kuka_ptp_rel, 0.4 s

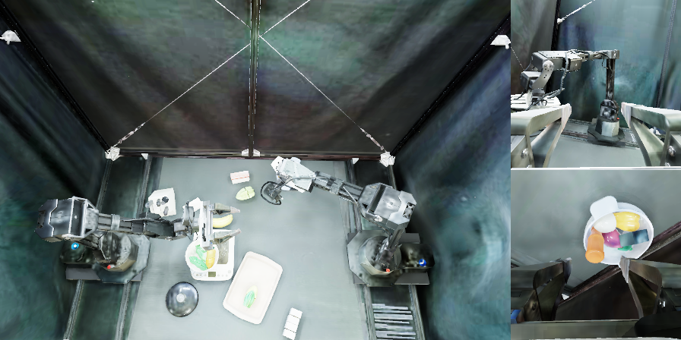R joints -32 14 3 -20 77 -70, 274 -168 139, 26 -23 -94, 71 70 2, 51. L joints 9 -5 56 3 -65 -10, 58 39 281, 10 -96 25, -99 -7 14, 60. Camera -218 4 1217, 43 -2 -90, 1 -100 3

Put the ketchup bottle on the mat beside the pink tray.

R: PTP_REL {A1 -0.43, A2 0.79, A3 0.53, A4 -0.65, A5 -0.62, A6 -0.43}
R: GRIP(50.4)
